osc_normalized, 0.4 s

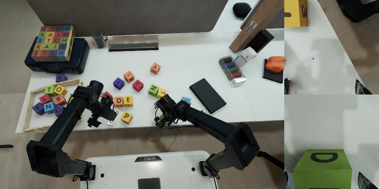R 262 -112 40, 15 9 -98, 53 -85 0, 77. L 264 217 110, -8 -15 -99, -87 49 0, 76. Camera 32 31 886, 41 -1 -91, -4 -100 0

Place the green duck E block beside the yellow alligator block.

[-0.001, 0.001, -0.021, 0.004, -0.003, 0.001, 0.18, 0.000, 0.000, 0.000, 0.000, 0.000, 0.000, -0.73]
